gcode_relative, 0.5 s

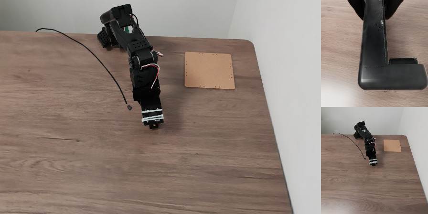R 266 122 35, 14 3 -99, -14 99 1, 11. Camera 694 138 629, -58 1 -81, 1 100 1

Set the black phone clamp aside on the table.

G91 G1 X-6.5 Y-15.3 Z1.5 A0.4 B0.0 C-3.2 S0.0
